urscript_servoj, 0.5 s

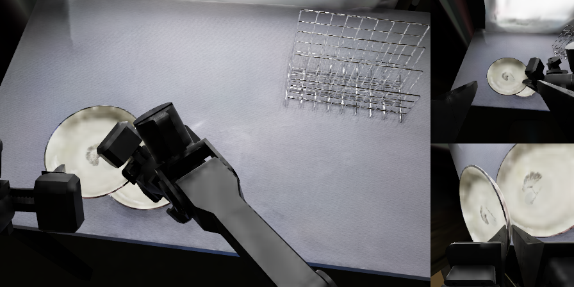R joints 38 131 107 -26 -15 72, 437 154 101, 34 60 -73, -34 -64 -69, 4. L joints -1 70 74 -44 0 -1, 353 244 289, 77 -1 -64, 0 -100 1, 86. Camera 152 -2 772, 46 3 -89, 5 -100 -1
servoj([0.6704, 2.2788, 1.8691, -0.4456, -0.2656, 1.2636]) # right
rq_move(242) # right
servoj([-0.0197, 1.2191, 1.2916, -0.7687, -0.0031, -0.0197]) # left
rq_move(0) # left

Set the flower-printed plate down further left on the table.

servoj([0.6887, 2.3120, 1.9538, -0.4848, -0.2652, 1.2641]) # right
rq_move(255) # right
